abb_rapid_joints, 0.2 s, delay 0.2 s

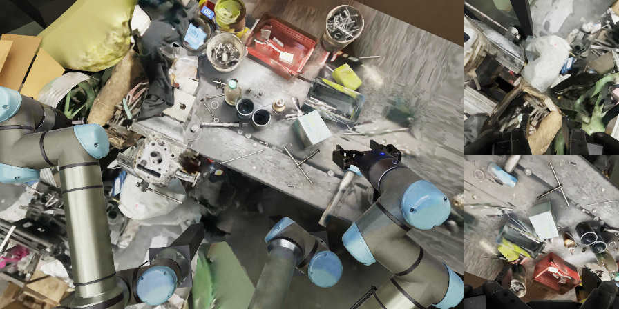R joints 45 -126 110 -95 -72 -42, 376 -336 427, 47 -1 -88, -2 100 -2, 87. L joints 95 -86 85 -90 -90 2, 507 451 335, 0 0 -100, -6 100 0, 44. Camera 308 -1 1229, 9 -1 -100, -10 -100 0
T_ROB_R: MoveAbsJ [45.3,-126.2,110.0,-95.5,-71.5,-41.7], vmax, fine, tool0;
T_ROB_R: g_MoveTo 87.4;
T_ROB_L: MoveAbsJ [95.0,-86.2,85.4,-89.7,-90.4,2.1], vmax, fine, tool0;
T_ROB_L: g_MoveTo 43.7;

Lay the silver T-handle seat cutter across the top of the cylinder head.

T_ROB_L: MoveAbsJ [111.0,-93.6,85.6,-82.6,-90.4,7.8], vmax, fine, tool0;
T_ROB_L: g_MoveTo 44.1;
